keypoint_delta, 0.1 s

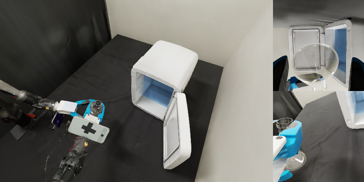R -208 646 370, 16 23 96, 85 46 -25, 32. L -258 732 372, 97 20 -12, 12 -1 99, 106. Camera 874, 0 82 58, 100 0 0

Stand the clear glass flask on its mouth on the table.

R500500500528515492473485508 L509504498498506495499502504
